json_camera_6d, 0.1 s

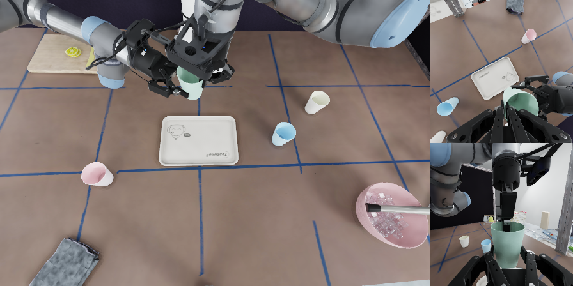R -64 -158 526, 86 50 2, -46 80 -38, 63. L -30 -157 484, -18 32 93, -87 -49 0, 7. Camera 704, 5 -41 -91
{"right": {"position": [-0.064, -0.158, 0.526], "rotation": [0.205, -0.319, -0.925, -0.461, 0.803, -0.379], "gripper": 0.063}, "left": {"position": [-0.030, -0.157, 0.484], "rotation": [-0.461, 0.808, -0.367, -0.870, -0.494, 0.005], "gripper": 0.007}}

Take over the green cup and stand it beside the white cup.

{"right": {"position": [-0.066, -0.160, 0.525], "rotation": [0.202, -0.319, -0.926, -0.464, 0.802, -0.377], "gripper": 0.088}, "left": {"position": [-0.027, -0.156, 0.484], "rotation": [-0.460, 0.808, -0.367, -0.870, -0.492, 0.006], "gripper": 0.000}}
